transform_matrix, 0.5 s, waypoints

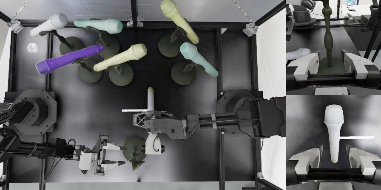R -22 -62 90, 10 0 -100, 0 100 0, 55. L -178 56 126, -10 -98 -14, -99 10 0, 46. Camera 4 -14 927, 8 -1 -100, 0 -100 1
right matrix: -0.995 0.003 0.099 -0.022 0.003 1.000 -0.002 -0.062 -0.099 -0.002 -0.995 0.090; gripper: 0.055
left matrix: -0.019 -0.995 -0.102 -0.178 -0.143 0.104 -0.984 0.056 0.990 -0.004 -0.144 0.126; gripper: 0.046

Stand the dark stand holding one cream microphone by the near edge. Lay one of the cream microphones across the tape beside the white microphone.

right matrix: -0.983 0.176 0.053 0.023 0.183 0.948 0.262 -0.078 -0.004 0.267 -0.964 0.114; gripper: 0.065
left matrix: 0.000 -0.995 -0.102 -0.127 -0.242 0.099 -0.965 0.089 0.970 0.024 -0.241 0.154; gripper: 0.065
